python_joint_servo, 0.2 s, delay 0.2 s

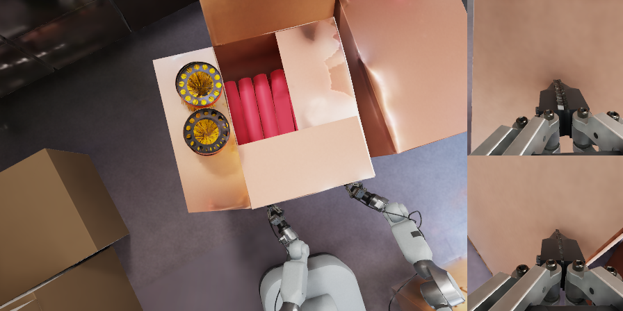R joints -38 64 0 25 6 35 -31, 571 -269 417, 69 52 -50, 70 -65 30, 0. L joints 48 -89 16 -41 -56 -41 -28, 568 132 427, 89 25 -38, 40 -82 40, 0. Camera 723 268 1794, 8 -2 -100, -24 -97 0
right.servo_j([-0.671, 1.111, -0.007, 0.440, 0.099, 0.612, -0.535])
right.gripper.move(0.000)
left.servo_j([0.831, -1.548, 0.282, -0.713, -0.985, -0.712, -0.487])
left.gripper.move(0.000)

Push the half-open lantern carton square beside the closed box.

right.servo_j([-0.676, 1.113, -0.011, 0.422, 0.100, 0.631, -0.532])
left.servo_j([0.841, -1.556, 0.280, -0.691, -0.987, -0.731, -0.469])
